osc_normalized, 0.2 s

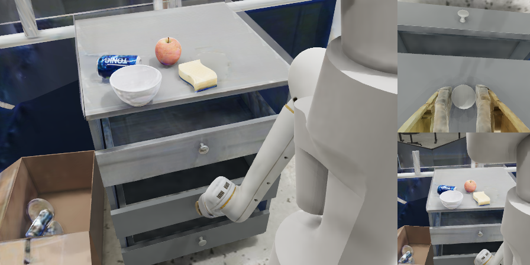R 522 -38 -417, 58 2 -82, -4 100 0, 29. Camera -152 233 514, 72 -27 -64, -35 -94 0

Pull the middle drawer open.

[-0.215, 0.010, 0.000, 0.000, 0.000, 0.000, 1.00]
